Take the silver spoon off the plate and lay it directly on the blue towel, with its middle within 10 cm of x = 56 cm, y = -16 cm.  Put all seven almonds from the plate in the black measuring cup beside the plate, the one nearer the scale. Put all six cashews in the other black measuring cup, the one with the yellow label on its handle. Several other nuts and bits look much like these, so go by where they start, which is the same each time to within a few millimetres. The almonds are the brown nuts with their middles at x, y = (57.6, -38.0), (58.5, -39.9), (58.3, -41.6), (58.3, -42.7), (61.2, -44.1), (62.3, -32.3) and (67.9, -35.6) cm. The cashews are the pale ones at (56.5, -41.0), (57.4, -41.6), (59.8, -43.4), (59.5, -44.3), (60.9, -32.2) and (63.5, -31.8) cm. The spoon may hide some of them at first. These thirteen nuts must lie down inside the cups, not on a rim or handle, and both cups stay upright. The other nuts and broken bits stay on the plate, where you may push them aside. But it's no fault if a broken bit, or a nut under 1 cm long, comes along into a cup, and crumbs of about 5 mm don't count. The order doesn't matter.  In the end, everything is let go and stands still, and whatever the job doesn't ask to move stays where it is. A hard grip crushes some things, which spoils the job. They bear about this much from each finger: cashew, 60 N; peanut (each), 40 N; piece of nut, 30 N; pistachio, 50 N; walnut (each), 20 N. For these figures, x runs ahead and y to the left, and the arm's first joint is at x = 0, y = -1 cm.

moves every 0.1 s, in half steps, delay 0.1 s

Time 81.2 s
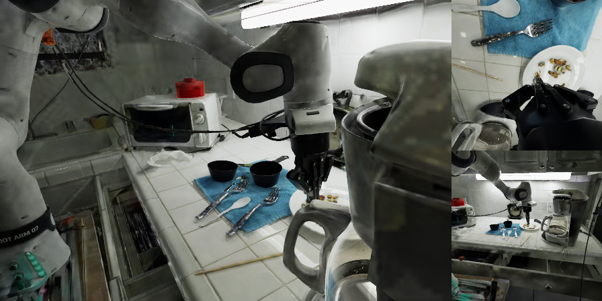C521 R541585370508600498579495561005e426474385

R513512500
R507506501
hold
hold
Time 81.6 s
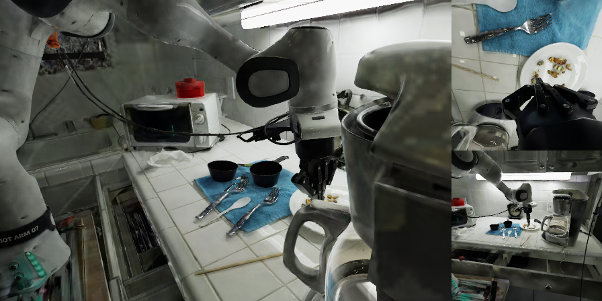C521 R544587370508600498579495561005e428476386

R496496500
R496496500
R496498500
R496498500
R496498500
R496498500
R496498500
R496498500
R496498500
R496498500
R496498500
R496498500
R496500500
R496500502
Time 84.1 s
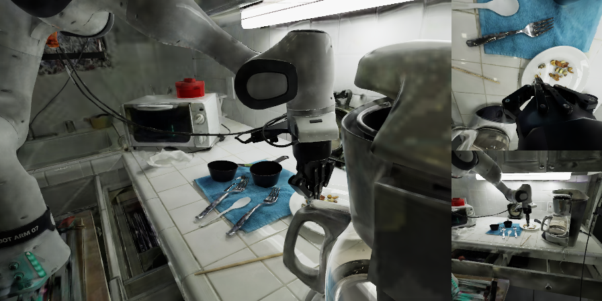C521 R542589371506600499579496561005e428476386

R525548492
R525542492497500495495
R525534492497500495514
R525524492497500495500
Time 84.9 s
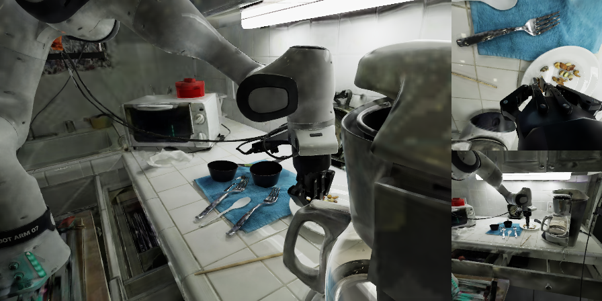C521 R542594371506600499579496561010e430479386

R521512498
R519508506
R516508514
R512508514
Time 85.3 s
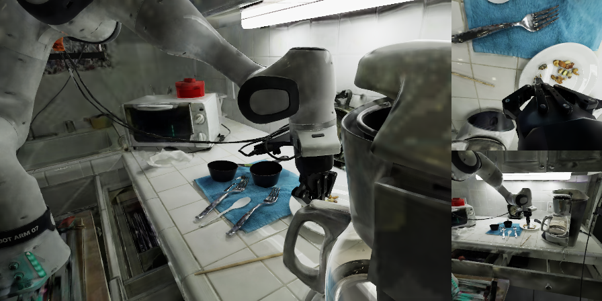C521 R544595371508600498579495562005e431479387

R511508517
R510508520
R508508521
R506508517
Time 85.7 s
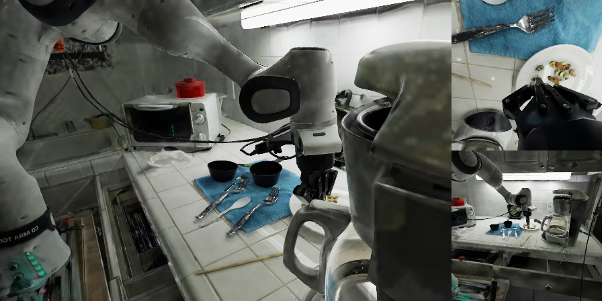C521 R545595373508600498578494562005e431480387

R505506515
R505504511
R505502509
R504504507
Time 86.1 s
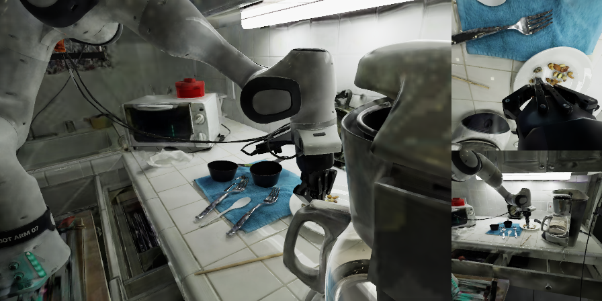C521 R545595374508600498578494563005e432480387

R504504507498506501495
R503504505498506501514
R502504504
hold
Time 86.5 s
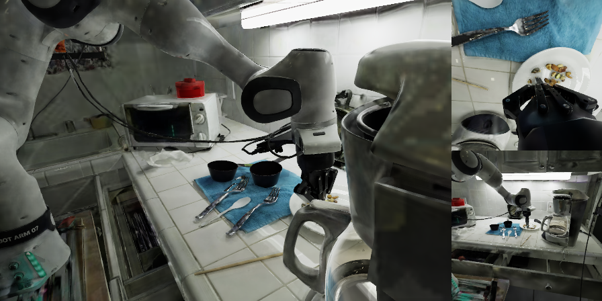C521 R546595375509600498579494561008e432481388

R495504494498500501492
R493504490499500503486
R492504493499500503490
R494502496
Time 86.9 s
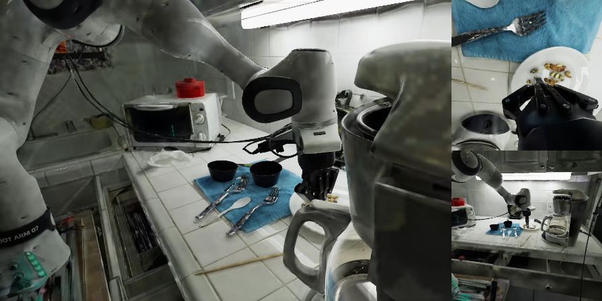C521 R547595375509600498579494561005e432481388

R494502501
R494500501
R494500501
R494500501
R494500501
R494500501
R494494501
R496488500
R496472500
R496458502
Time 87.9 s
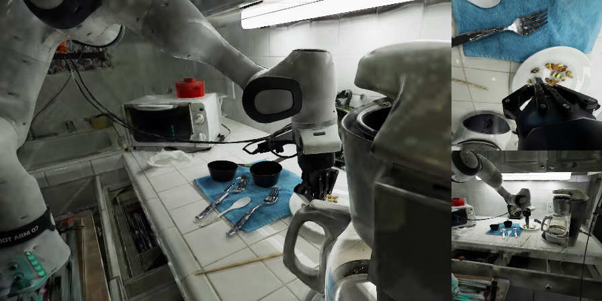C521 R546596375508600497579495561005e432481388

R499452498502498499514
R500446496501498497512
R504452491501498497508
R507462492
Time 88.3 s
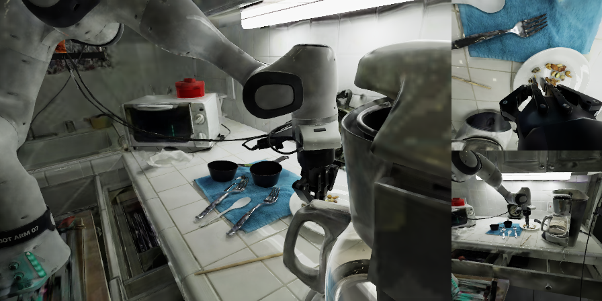C521 R545593375507600498580496560018e432480388

R510472493
R513480495
R513480495
R513480495
R513480495
R513480495
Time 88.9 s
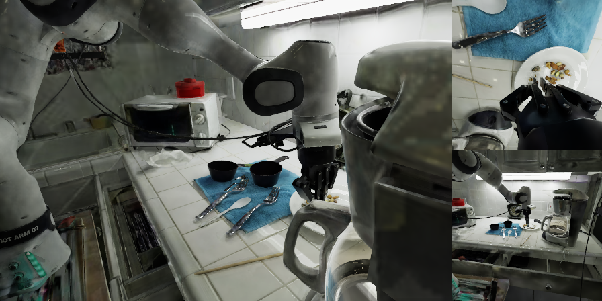C521 R545592374507600498580496560016e431480388

R511482495
R506488495
R502492495
R499496498
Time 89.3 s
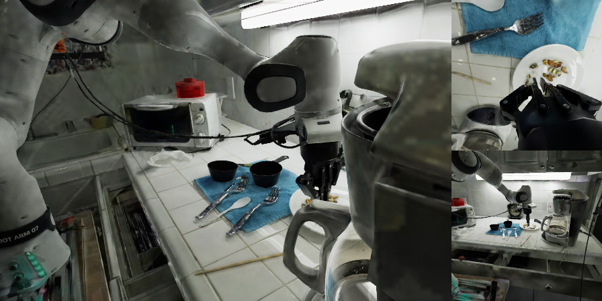C521 R547590374508600498579495561016e431480388

hold
R497500504
R497500504
R497498504
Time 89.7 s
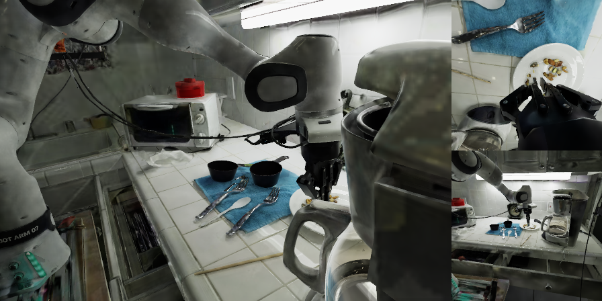C521 R547590373508600498579495561016e431480387

hold
hold
hold
hold
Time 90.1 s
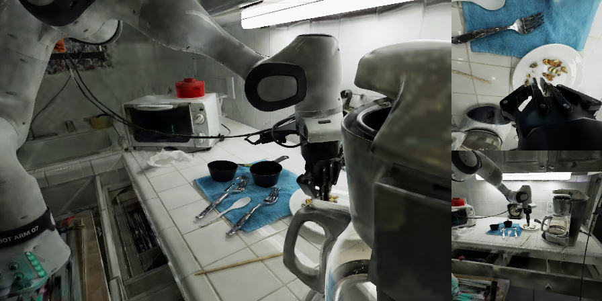C521 R547590374508600498579495562016e431480387

hold
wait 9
R498502496
R497504495
R497508490
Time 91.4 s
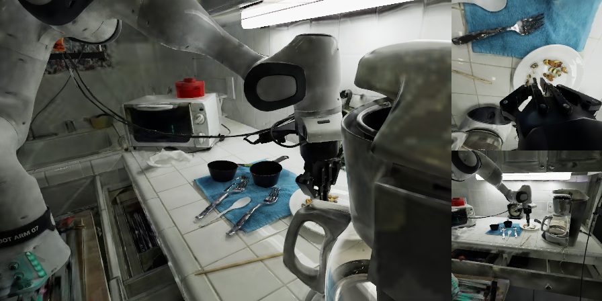C521 R547590374508600498579495561016e431480387

R498512487
R502516490
R505516493
R510518497
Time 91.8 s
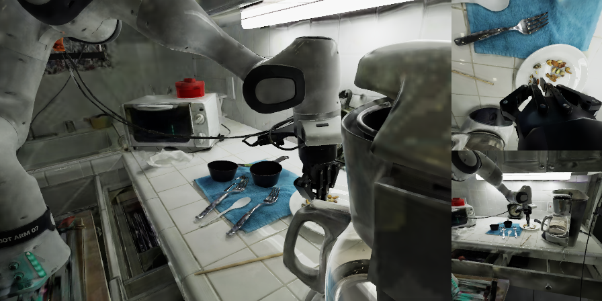C521 R545591373506600498579496561016e431479387

R514520497
R517522498
R521526496
R522526495499500494500
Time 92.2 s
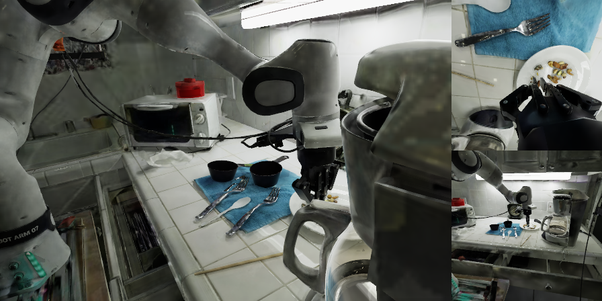C521 R544592373506600498579497561016e431480387

R522524495499500494500
R522520495499500494500
R522518495499500494500
R521516496499500494500
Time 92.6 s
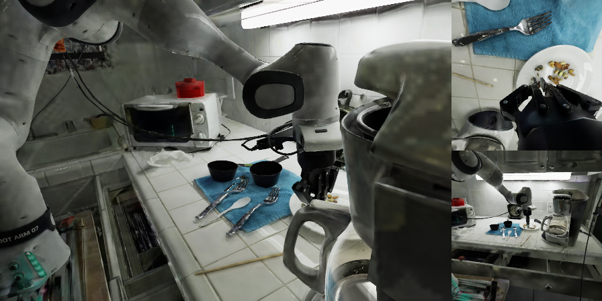C521 R544593373506600498579497561016e432480387

R521514496499500494500
R517514498
R513510500
R510504502
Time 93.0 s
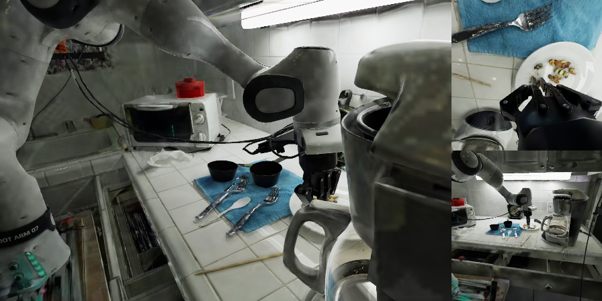C521 R546595372508600497579496561016e432481387

R508502503
R505504502
R505504502
R503504501
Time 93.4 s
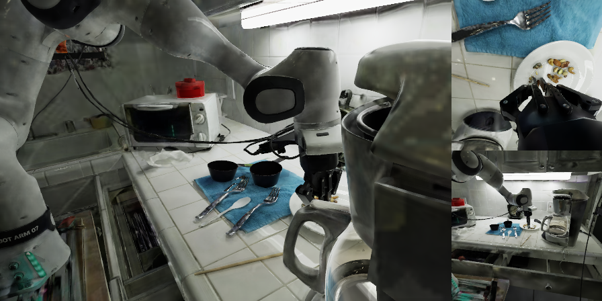C521 R547595372508600498579495560016e433481387

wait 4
R497506499
R497510499
R497514499
R497518499
R496520500
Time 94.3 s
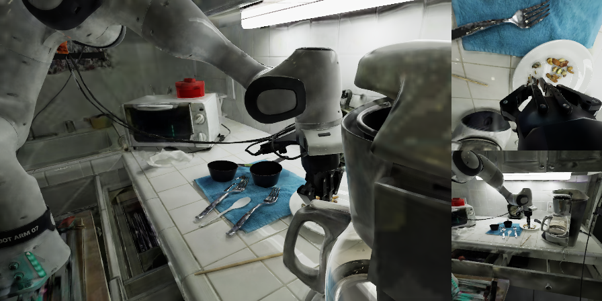C521 R548595372509600498579494561016e433482387

R496518500
R494520501499500503483
R494522501499500503483
R493522504499500503487
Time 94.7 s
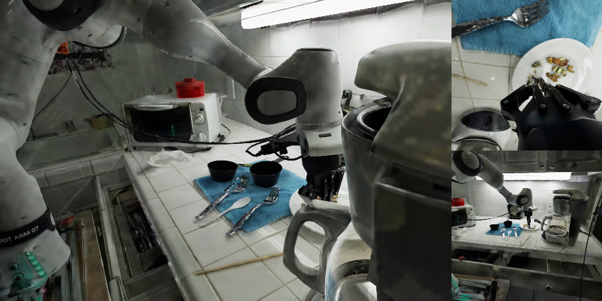C521 R548595372509600498579494561010e433482387

R493522504499500503492
R493522504499500503493
R493522504499500503492
R493518504
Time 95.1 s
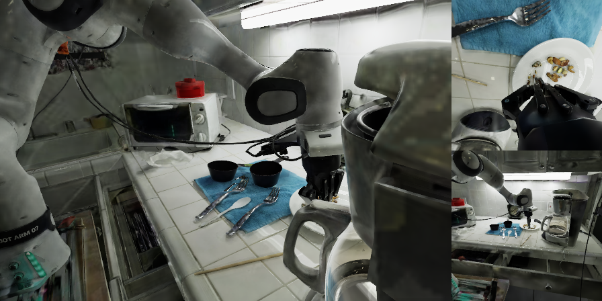C521 R548595372509600498579494561008e433482387

R493516504
R493496504
R493476504
R493456504
R493434504
R488432504
R482434500
R479448498
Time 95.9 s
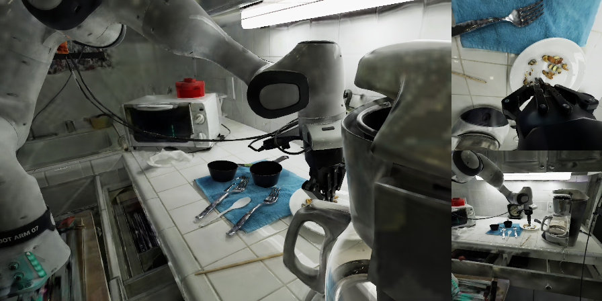C521 R550591373510599498579493561008e433481387

R476460497498500505492
R476468497496500506493
R476472497496500506492
R476472497496500506492
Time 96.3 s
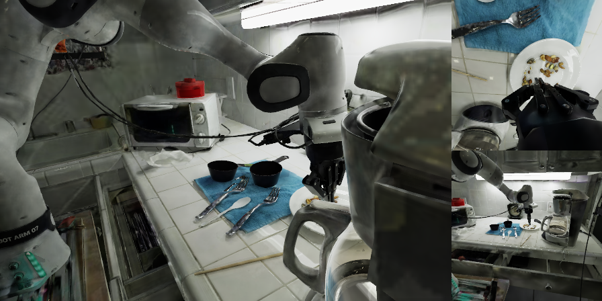C521 R550589373511599499579492561008e432480386

R476472497496500506493
R479474495
R485480497
R487490497
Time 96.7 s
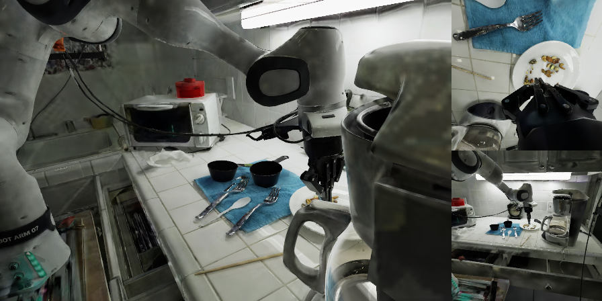C521 R548586372509600498578494562008e431479386

R493500499
R494508501
R496508500
R500506500
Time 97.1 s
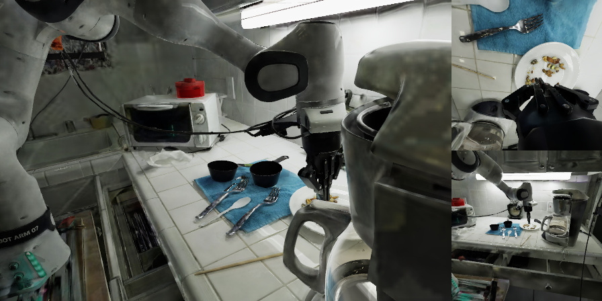C521 R547585372507600498579496561008e430478386

hold
R504500500
R506498499
R506498499
R506498499
R504498500
R504500500
R504500500
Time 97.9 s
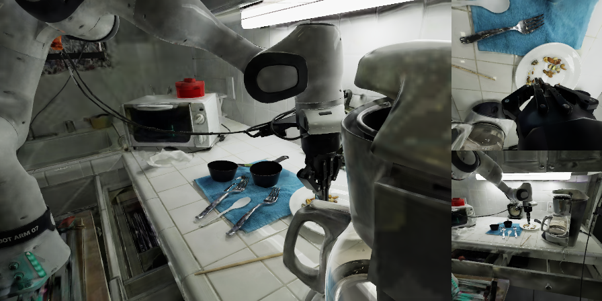C521 R547586372507600498579496561007e430478386

hold
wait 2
R496494506500496500493
R495486512500494500493
R480476535499482503493
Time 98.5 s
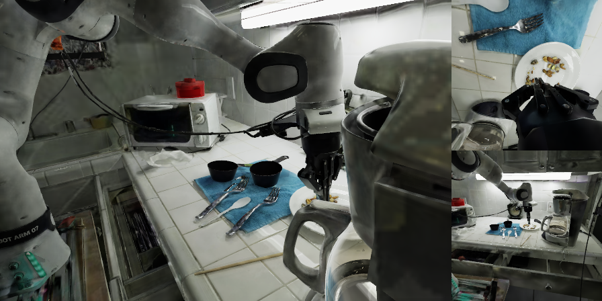C521 R547585372508600497579495561007e430478387

R467470558500472504493
R462474558500474504493
R451482568501472506493
R442490572502470508493
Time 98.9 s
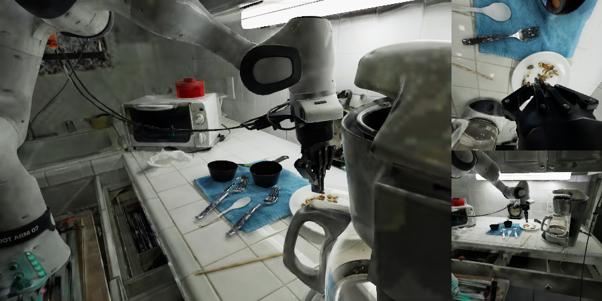C521 R546582379509600497573496568007e427476388

R439496578502468508493
R435498585502468508493
R435498585502466508493
R437496584502466508493
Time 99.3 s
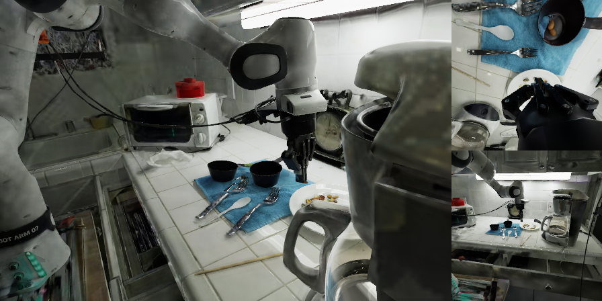C521 R539581391507600497564498577007e423473390

R439496583501466506493
R441496582501466506493
R440496580501466506493
R442496579501464506493
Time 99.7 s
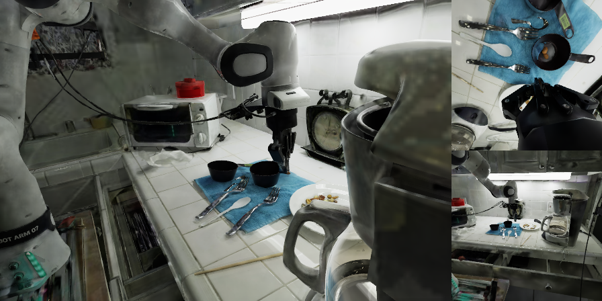C521 R531581405504600498552499585007e418470391

R445496573501462506493
R458496553501468506493
R467504532501466506493
R477514516501462506493
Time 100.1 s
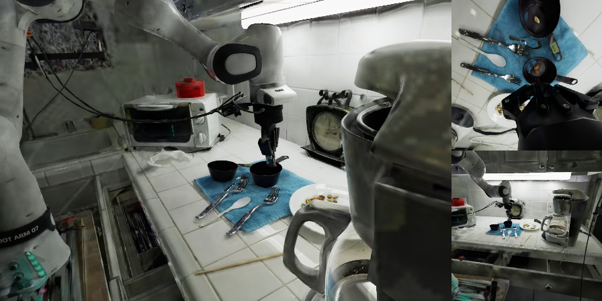C521 R525582416503600499538500592007e416469393

R484526504501468506493
R488532499503478505493
R496534497502486504493
R504534498504490503493
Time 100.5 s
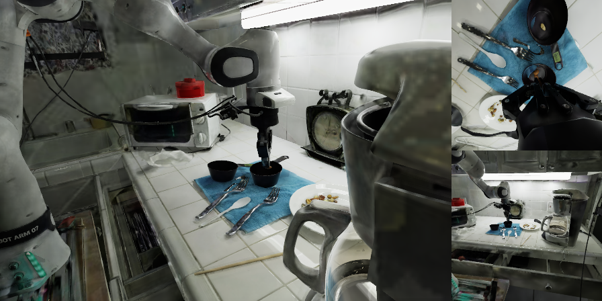C521 R522584417501600499526501596007e415469393

R507534501503490501493
R508532503503492501493
R508530503503494501493
R508528503504494503493
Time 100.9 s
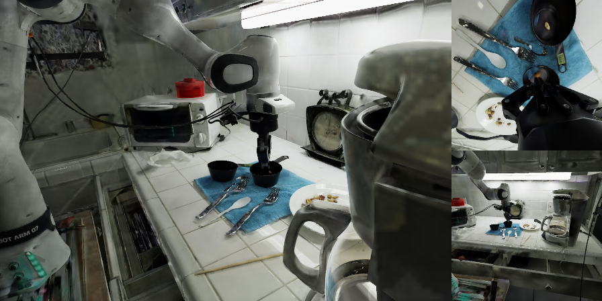C521 R522588417501600498524502597007e416469394

R508526503505494502493
R508520503505496502515
R508514503505496502515
R507510505505496502515
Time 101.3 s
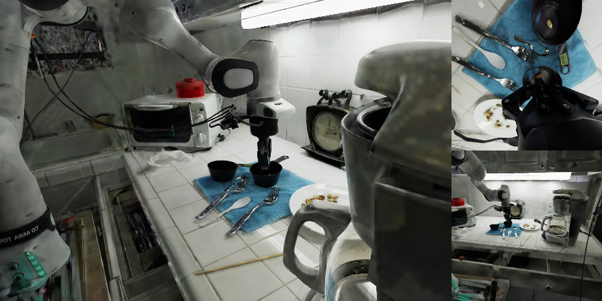C521 R522590417500600498523502597012e417470394

R507510505505496502505
R507508505505496502500
R507508505505496502500
R507508505
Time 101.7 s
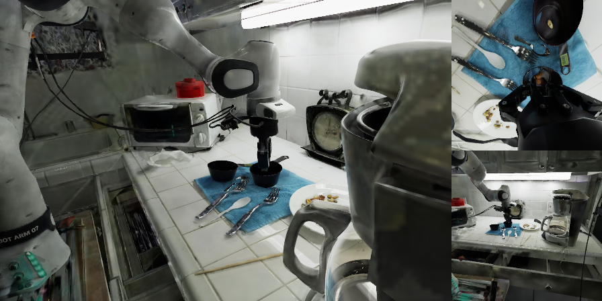C521 R522590417500600498522502597022e418470394

R507506505
R507504505
R506500504
R506498504
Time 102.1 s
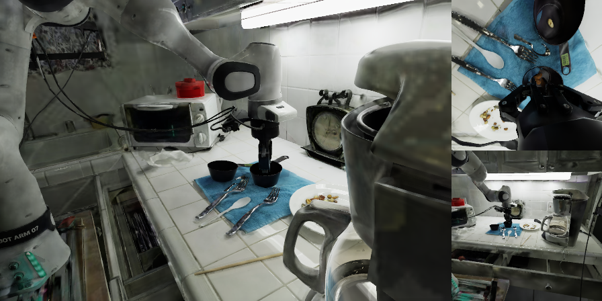C521 R522592417499600500521500598022e419471394

R503498501
hold
hold
hold
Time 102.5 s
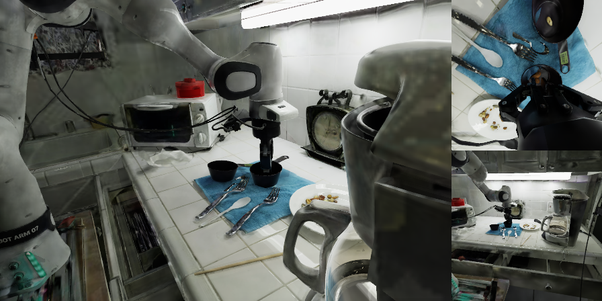C521 R523591417500600500521500598022e419471394

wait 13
R498488501
R500476500
R500448500499496498500
R500424500498492496500
R502428490497482495500
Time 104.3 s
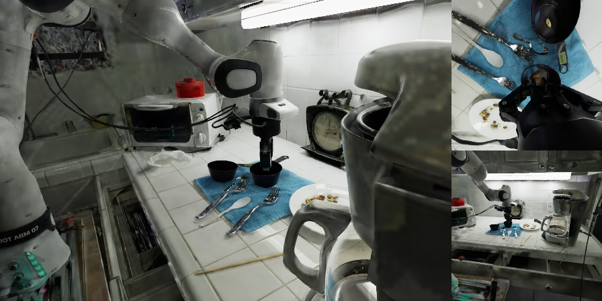C521 R523589418499600500521500598022e418471393

R504444478495472494500
R517468449493466495500
R529486425493466495500
R532494421493470495500
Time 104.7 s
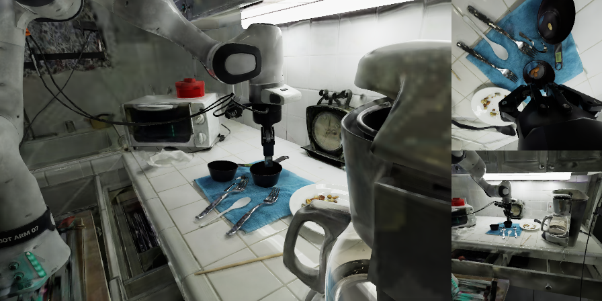C521 R524581416501600501509499600022e416468391

R540496415493472495500
R547496416492472493500
R555498414492472493500
R547502433492478493500
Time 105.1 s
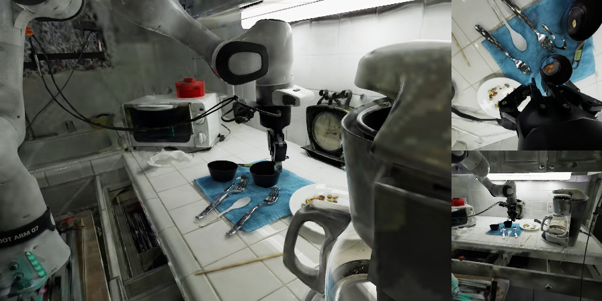C521 R528580403502600501496500600022e417469388

R550504432490478494500
R554504430490478494500
R560504420489474492500
R551504433490480494500
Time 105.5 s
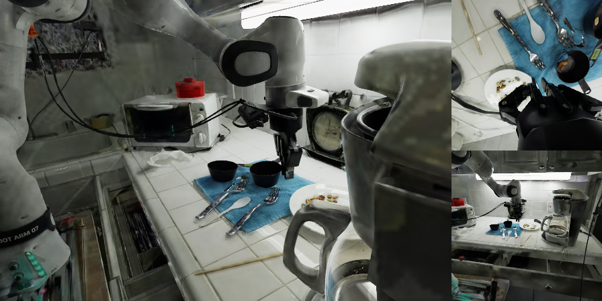C521 R533580393504600500486501599022e420470386

R553504428490478494500
R556502424490476494500
R560502415490474494500
R551502433492480493500
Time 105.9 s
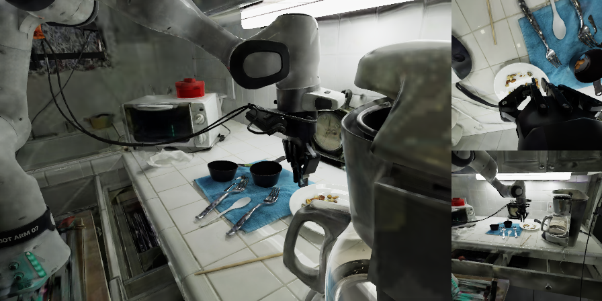C521 R539580383505600498477503597022e423472384

R552504431492478493500
R554504430492476493500
R559504427492474493500
R551504442493480495500
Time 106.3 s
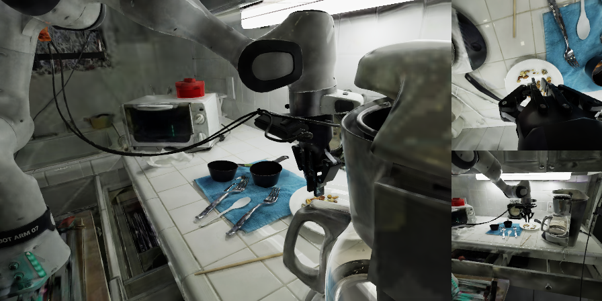C521 R544580372507600497467506594022e427475381

R551514454493482495500
R549522468494482496500
R547526474495482496500
R540522482495486496500
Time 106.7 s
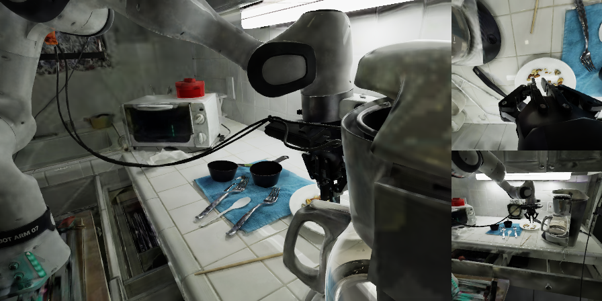C521 R549582364508600495459508591022e430478379

R537522488497490495500
R533520494497492495500
R533520499497494495500
R531520500497496495500
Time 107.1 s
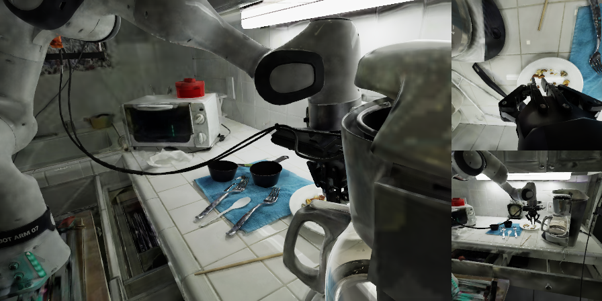C521 R551585362508600495456508589022e433480378

R531522500499496494500
R530516501499498494500
R530516498498498492500
R531516500498498492500
